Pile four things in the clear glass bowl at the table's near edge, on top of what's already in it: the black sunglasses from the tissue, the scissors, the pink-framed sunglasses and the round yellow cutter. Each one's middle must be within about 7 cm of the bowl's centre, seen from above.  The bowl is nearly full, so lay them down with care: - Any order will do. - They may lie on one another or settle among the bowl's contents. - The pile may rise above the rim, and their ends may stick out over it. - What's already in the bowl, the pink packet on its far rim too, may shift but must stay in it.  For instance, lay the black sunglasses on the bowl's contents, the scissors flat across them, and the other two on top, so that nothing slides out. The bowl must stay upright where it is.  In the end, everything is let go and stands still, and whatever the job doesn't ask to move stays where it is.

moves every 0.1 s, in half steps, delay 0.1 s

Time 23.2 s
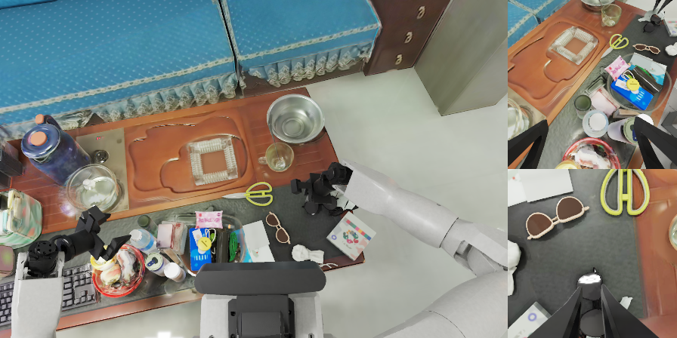C566 R537797359463593499493499600019e635719290 L399747321551567554573500432090e373742187

R498498501500502500505
R498498501500502500505
hold
R497500499501500502505
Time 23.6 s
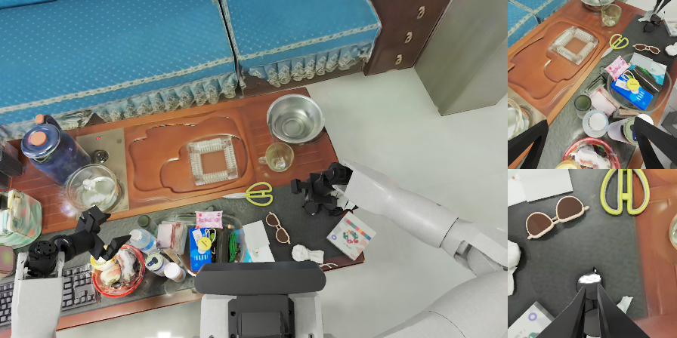C566 R537798359463593499493499600012e635719290 L399747321551567554573500432090e373742187

hold
R497500499500500500505
R497500499498500501505
hold
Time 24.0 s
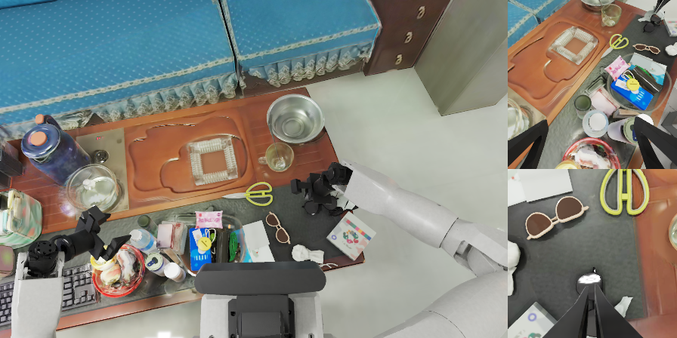C566 R537798359463593499493499600005e635719290 L399747321551567554573500432090e373742187

R498500501500500500505
hold
R500500500500500500505
hold
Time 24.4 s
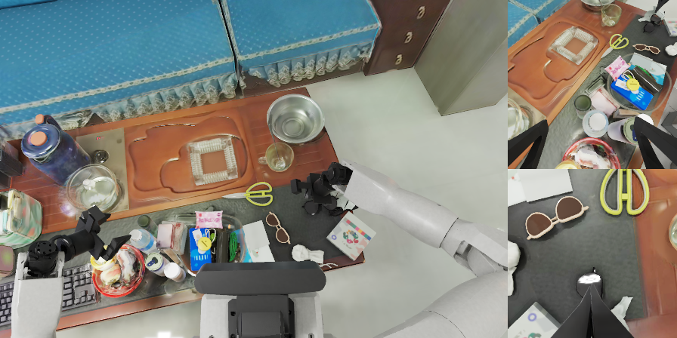C566 R537798359463593499493499600000e635719290 L399747321551567554573500432090e373742187

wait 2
R504504500500498500540
R512510498498496501540
R531522501500494500540
R542532501500494500540
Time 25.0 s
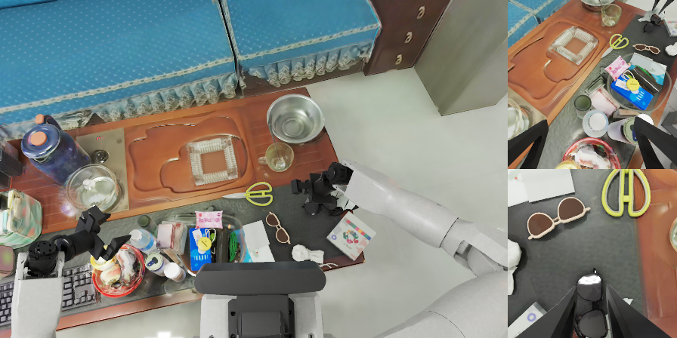C566 R537798359462592498491499600037e635719289 L399747321551567554573500432090e373742187

R537528500499496498530
R529524497499496498515
R522518499
R523518500500496500500
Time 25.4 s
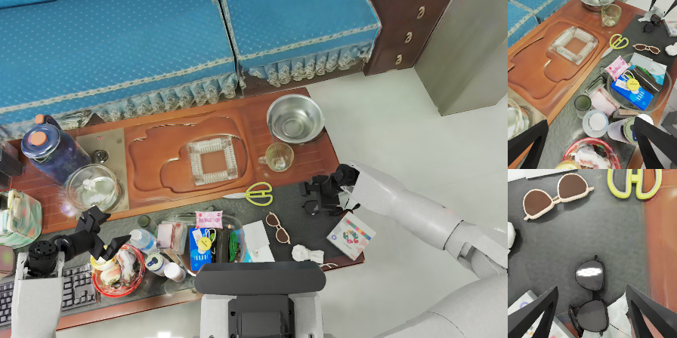C566 R544803360462593497488499599072e637718288 L399747321551567554573500432090e373742187

R520518498
R518516499
R513510499499498498500
R513510499
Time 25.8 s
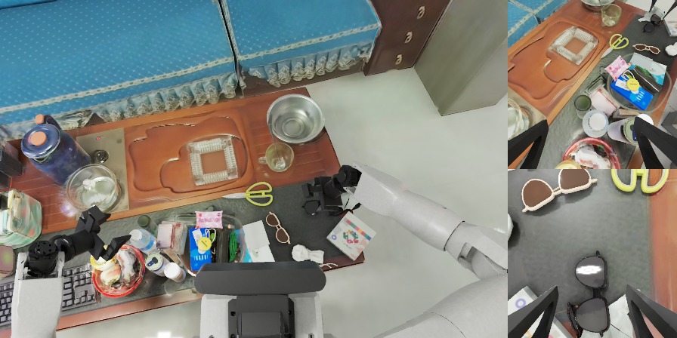C566 R547805359462592495486499599072e637718287 L399747321551567554573500432090e373742187

R512510500500498500500
R513512499
R512510500
R508508498
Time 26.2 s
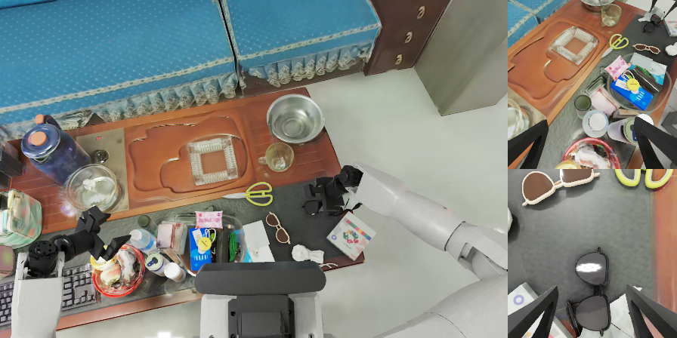C566 R548807359462592495484499599072e637718287 L399747321551567554573500432090e373742187

R504504500
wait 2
R496510500500498500500
R490520499
R477538497
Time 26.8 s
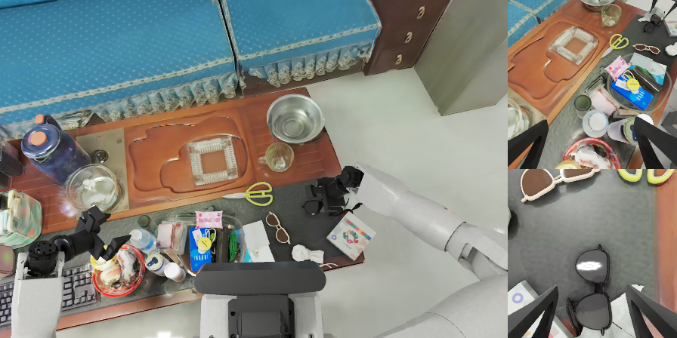C566 R549808359462593495484499599072e637719287 L399747321551567554573500432090e373742187

R464554493
R466556492
R476552491
R489538497
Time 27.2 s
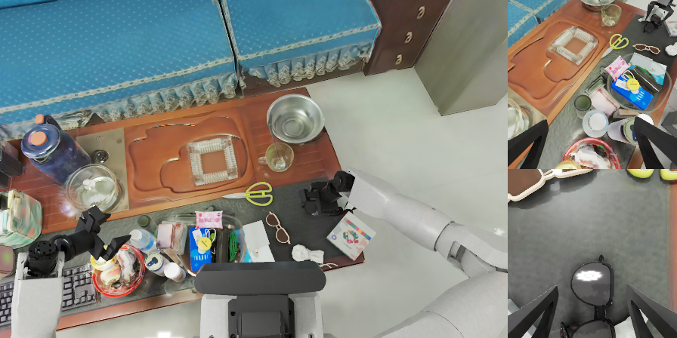C566 R545816359462593494484499599072e633723289 L399747321551567554573500432090e373742187

R496528500
R501518502500500500494
R500512500500498500494
R500508500500498500487
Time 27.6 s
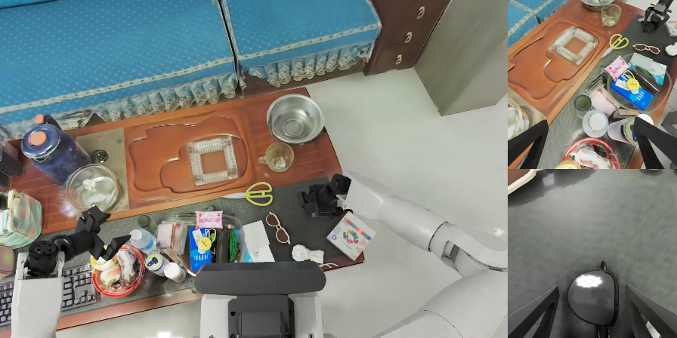C566 R544822359462592494484500599068e631726289 L399747321551567554573500432090e373742187

R500506500500500500487
R498502501500500500487
R499502498500500500487
R497502499500500500494
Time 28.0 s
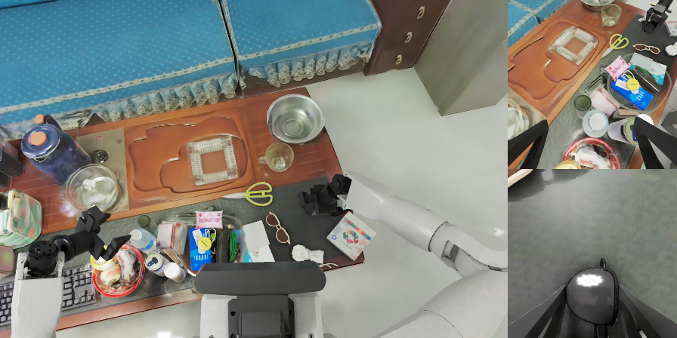C566 R544822359463593494483500599054e631726289 L399747321551567554573500432090e373742187

R497502499500500500494
R499502498500500500494
R499502498500500500504
R497486499
R499472498
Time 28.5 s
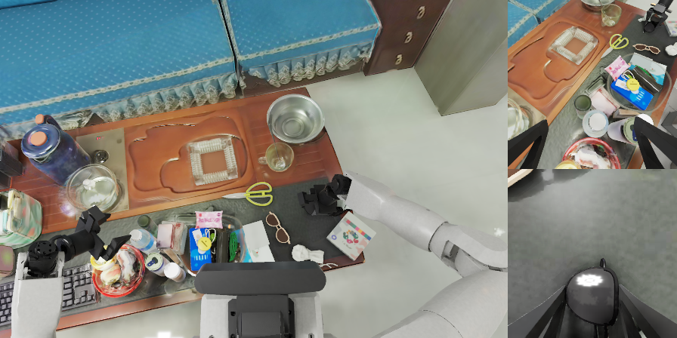C566 R544822359462592494483500599053e631726289 L399747321551567554573500432090e373742187

R485438495500502500500
R478412494500506500500
R458396492503512501500e516484488
R445398485503516501500e510494490
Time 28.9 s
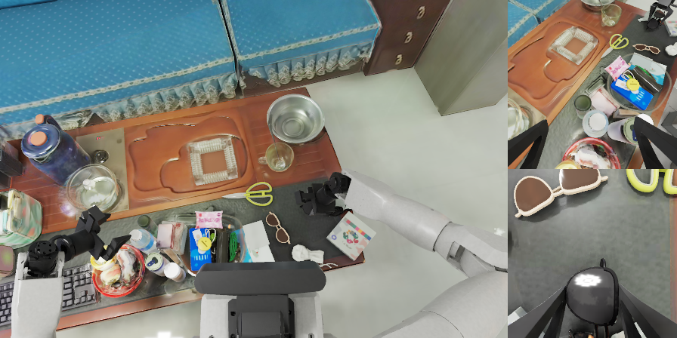C566 R541811357463593495486500599053e633723289 L399747321551567554573500432090e373742187

R450430473499512503500
R463464468497506502500
R484488484
R494494497
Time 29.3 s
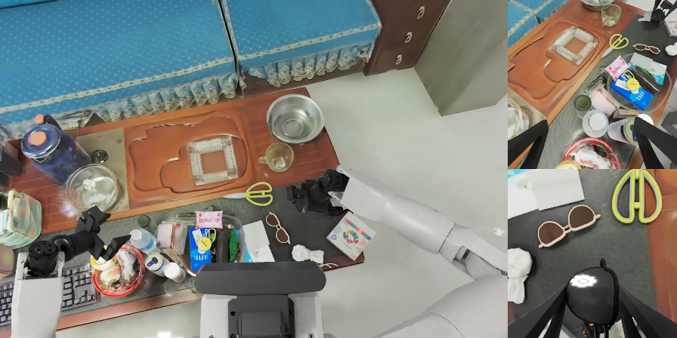C566 R533798353462593498493500600053e635722288 L399747321551567554573500432090e373742187

R498496501
R498496501
hold
hold
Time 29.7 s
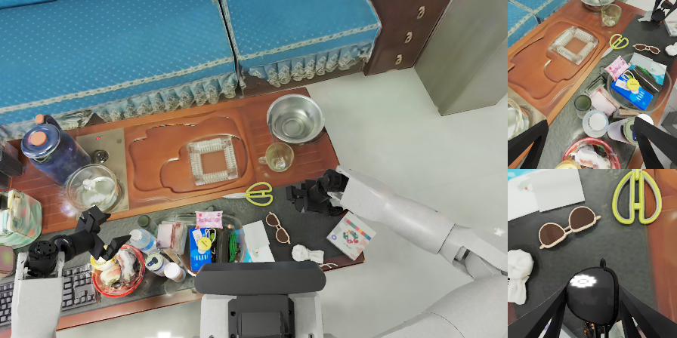C566 R533798353462593498494500600053e635722288 L399747321551567554573500432090e373742187

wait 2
R488500495
R478498490
R458496478499498503500
R435496468
R450498473
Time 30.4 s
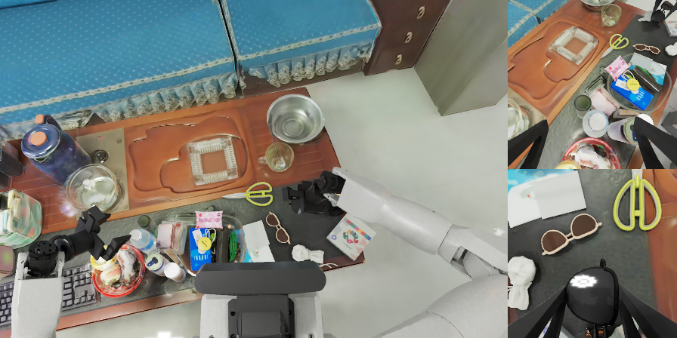C566 R528797351462592498494499600053e634723288 L399747321551567554573500432090e373742187

R449500472498498504500
R445498469
R435500463499498503500
R428498458498496504500
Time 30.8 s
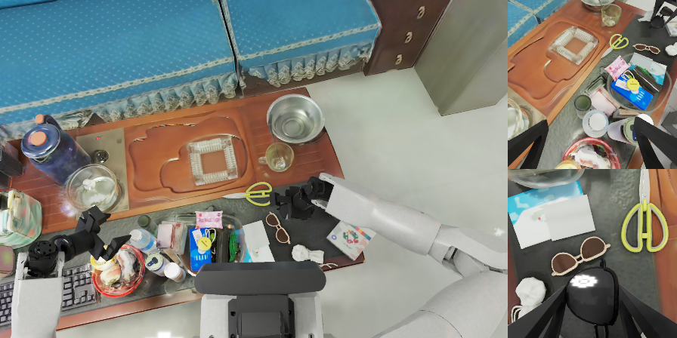C566 R518796346461592498494500600053e630727291 L399747321551567554573500432090e373742187

R423496459499496505500
R427496461
R456498475
R453498474499496503500
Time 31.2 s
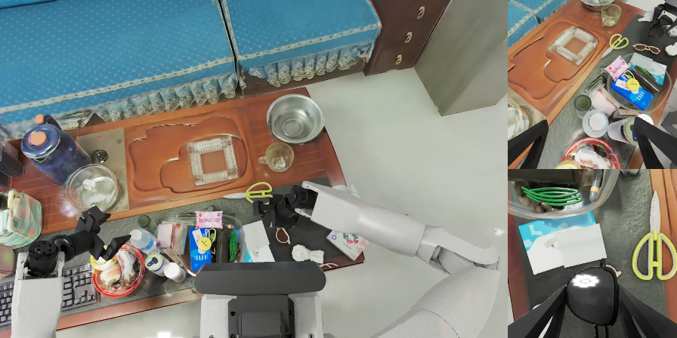C566 R506795340459591497492499600053e624732293 L399747321551567554573500432090e373742187

R444498470
R432498465499498503500
R448498470
R450498469
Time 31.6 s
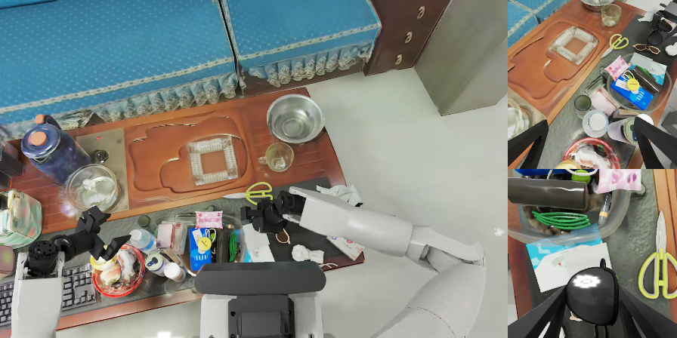C566 R494795334457590497491499600053e618736296 L399747321551567554573500432090e373742187

R445500472499498503500e468516516
R433500467e458520519
R451500471
R450496473499498503500
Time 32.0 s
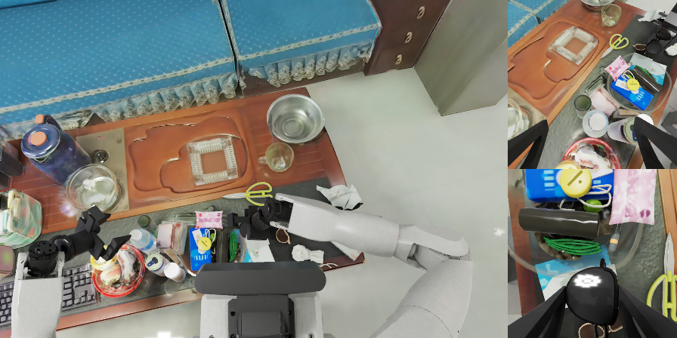C566 R486795330456590497491499600053e613740298 L399747321551567554573500432090e373742187

R445498472500498504500
R434504462e458498536
R451502471e471484538
R452494477499496503500
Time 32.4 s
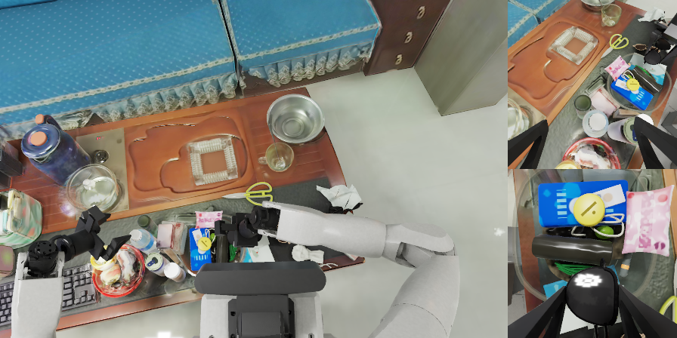C566 R475795322454589494489501599053e605742301 L399747321551567554573500432090e373742187

R439486491505500504500
R433498472499498503500e447482549
R456500475
R450496485
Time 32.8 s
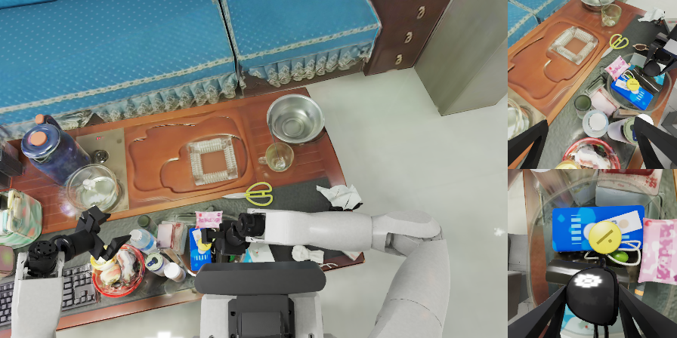C566 R464795317453588493488501599053e598739309 L399747321551567554573500432090e373742187

R444506479502498503500
R443512473
R441518465
R452526468
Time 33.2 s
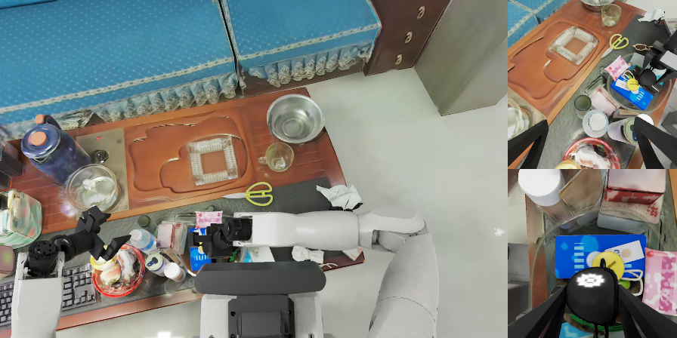C566 R454795315451587495488499599053e589741312 L399747321551567554573500432090e373742187

R463528480
R475522484498498501500e474502508
R482520489e483494510
R487518498
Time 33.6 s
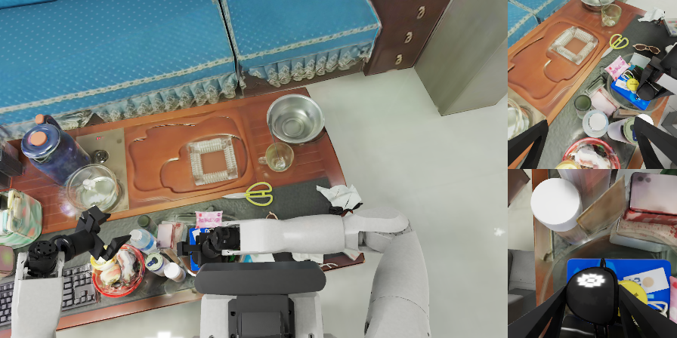C566 R447800309451587492486501599053e582744313 L399747321551567554573500432090e373742187

R488514507
R491516501
R490514494
R494514494
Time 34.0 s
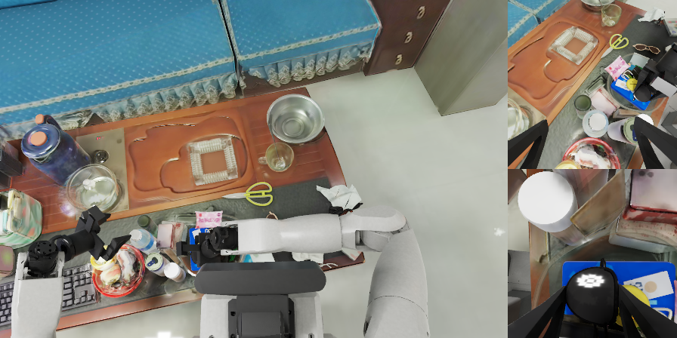C566 R446802310451587493487500599053e581744313 L399747321551567554573500432090e373742187

R497516495e495494507
R497518499e495492507
R498510501502500499514
R499504505503500501513
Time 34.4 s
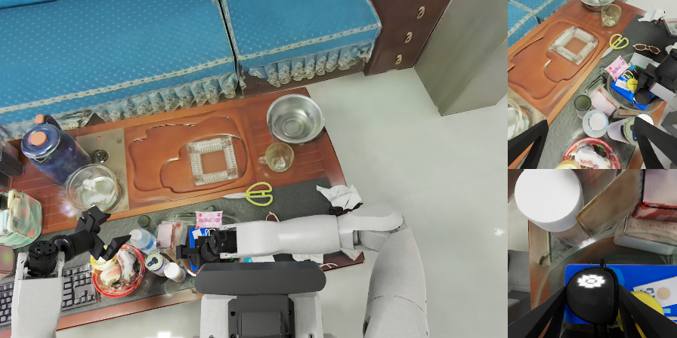C566 R445805308451587493487500599055e580744314 L399747321551567554573500432090e373742187

R501504502500500500509
hold
R502504503
R502504503
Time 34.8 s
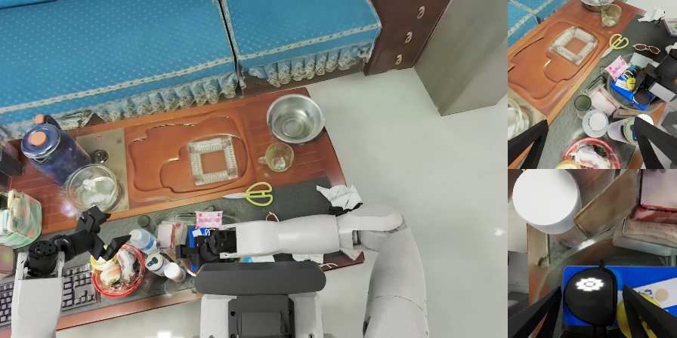C566 R445805309450587493487500599065e580744314 L399747321551567554573500432090e373742187

R501504502
R501504502
R502504503
R502504503
R502504503
R501504502
hold
R504494502500502500500
R506484503500504500500
R517466506501510502500
R530458508501516502500
R554466510500524500500
R567474512497528499500e565476493
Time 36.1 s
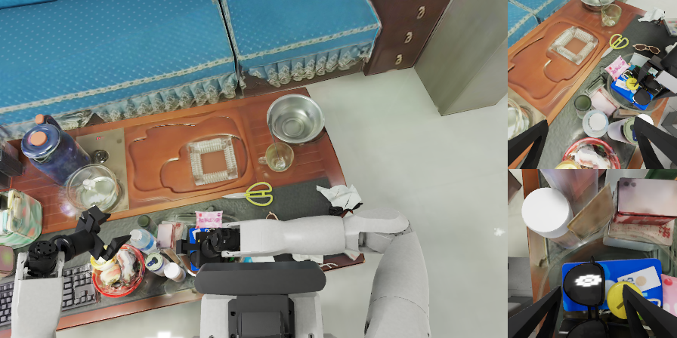C566 R446798311448586498493498600065e582744312 L399747321551567554573500432090e373742187

R554482510497520499500
R555488524503522501500
R564494528503528501500e562492471
R561502502496522500500e558484481
